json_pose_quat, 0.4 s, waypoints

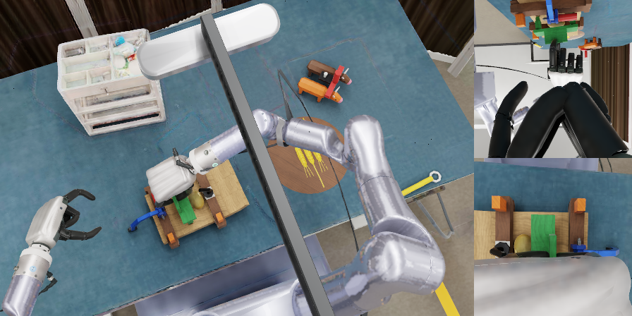R 336 83 101, -33 -1 -94, -8 100 2, 7, tips -11 100 105, -30 105 137, -31 74 86, -43 74 67, -58 71 57. L 338 254 194, -5 -94 -34, 100 -7 3, 62, tips 25 86 129, 45 134 145, 34 77 77, 47 83 63, 62 81 51. Camera -24 59 1262, 33 -12 -94, -35 -94 0
{"right": {"position": [0.336, 0.083, 0.101], "rotation": [0.170, 0.041, -0.985, -0.004], "gripper": 0.007, "thumb": [-0.011, 0.100, 0.105], "index": [-0.030, 0.105, 0.137], "middle": [-0.031, 0.074, 0.086], "ring": [-0.043, 0.074, 0.067], "little": [-0.058, 0.071, 0.057]}, "left": {"position": [0.338, 0.254, 0.194], "rotation": [0.402, 0.603, 0.552, -0.411], "gripper": 0.062, "thumb": [0.025, 0.086, 0.129], "index": [0.045, 0.134, 0.145], "middle": [0.034, 0.077, 0.077], "ring": [0.047, 0.083, 0.063], "little": [0.062, 0.081, 0.051]}}

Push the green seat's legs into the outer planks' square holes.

{"right": {"position": [0.335, 0.081, 0.095], "rotation": [0.172, 0.042, -0.984, -0.006], "gripper": 0.000, "index": [-0.030, 0.106, 0.137]}, "left": {"rotation": [0.402, 0.604, 0.552, -0.411], "gripper": 0.067, "thumb": [0.025, 0.087, 0.128]}}
